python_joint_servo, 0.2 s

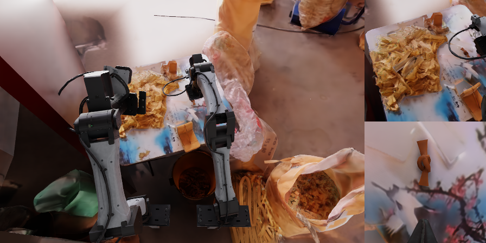R joints 11 141 139 -76 -1 -8, 512 -56 99, 20 6 -98, 33 -94 1, 0. L joints 10 73 104 -71 12 10, 307 178 399, 77 -7 -63, -10 -100 -1, 98. Camera -101 0 974, 48 1 -88, 1 -100 0
right.servo_j([0.196, 2.464, 2.420, -1.319, -0.014, -0.142])
right.gripper.move(0.000)
left.servo_j([0.178, 1.271, 1.807, -1.235, 0.207, 0.179])
left.gripper.move(0.098)

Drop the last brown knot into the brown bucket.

right.servo_j([0.188, 2.428, 2.400, -1.337, -0.002, -0.149])
